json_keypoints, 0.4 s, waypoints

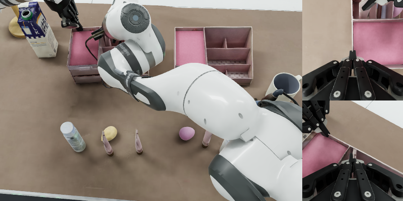R 686 246 125, 56 43 -71, 62 -79 1, 2. L 702 346 114, 3 -26 -97, -99 -12 0, 3. Camera -5 -3 863, 50 8 -86, 9 -99 -4
{"right": {"points": [619.4, 193.9, 209.9, 679.3, 254.3, 124.5, 693.0, 236.9, 124.7]}, "left": {"points": [698.1, 376.8, 229.7, 690.5, 344.1, 114.0, 713.2, 346.9, 113.9]}}

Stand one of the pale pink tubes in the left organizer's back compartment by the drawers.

{"right": {"points": [617.5, 192.1, 208.0, 670.3, 261.6, 122.5, 698.4, 225.3, 122.7]}, "left": {"points": [698.2, 376.6, 230.0, 691.9, 344.9, 114.0, 711.8, 347.4, 113.9]}}
